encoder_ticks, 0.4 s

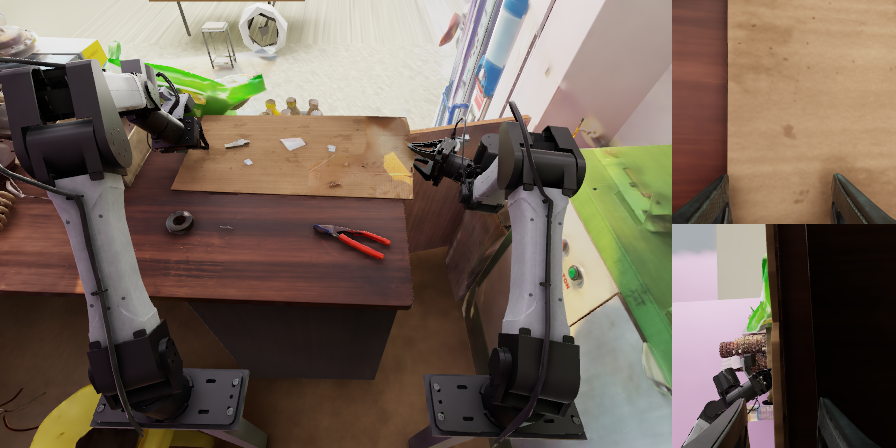R joints -10 158 89 68 -70 91, 558 -179 2, 50 86 -1, -3 1 -100, 35. L joints 17 138 108 -33 16 11, 555 361 18, 50 -13 -85, 0 -99 15, 50. Camera -96 -8 543, 62 2 -79, 2 -100 -1
1934,3850,3060,2824,1253,3081,35,2241,3613,3278,1670,2230,2171,50

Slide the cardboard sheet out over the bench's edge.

1934,3850,3059,2824,1253,3081,35,2220,3575,3229,1686,2225,2143,50
